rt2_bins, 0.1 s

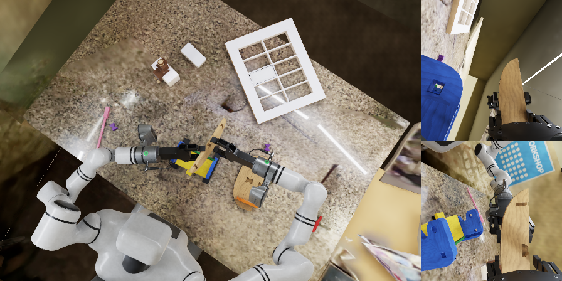R 380 -31 237, -3 96 -28, 28 27 92, 61. L 339 -4 239, 50 -86 11, 29 28 92, 49. Camera 292 -54 1163, 10 5 -99, 48 -88 1

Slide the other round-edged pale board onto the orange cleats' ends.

0 128 129 127 128 128 128 0 128 128 128 128 128 128 228
